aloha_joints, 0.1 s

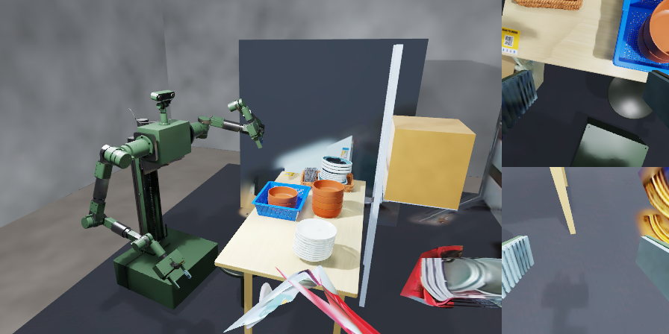R joints 79 -77 -86 -94 18 37 -3, 486 -400 -236, 73 1 -68, -2 -100 -3, 86. L joints -166 -64 140 -124 -68 132 -96, 545 348 312, 39 14 -91, 34 -94 0, 86. Torso joints 560. Base. Head 0 10. Camera 1444 -1445 888, -45 83 -34, 88 48 0
[-2.890, -1.114, 2.442, -2.158, -1.185, 2.301, -1.679, 1.00, 1.372, -1.338, -1.500, -1.645, 0.318, 0.646, -0.058, 1.00, 0.560, 0.000, 0.000, 0.000, 0.000, 0.170]

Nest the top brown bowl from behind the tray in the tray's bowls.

[-2.890, -1.114, 2.442, -2.159, -1.185, 2.301, -1.679, 1.00, 1.372, -1.338, -1.500, -1.645, 0.318, 0.646, -0.058, 1.00, 0.560, 0.010, 0.000, -0.017, 0.000, 0.170]
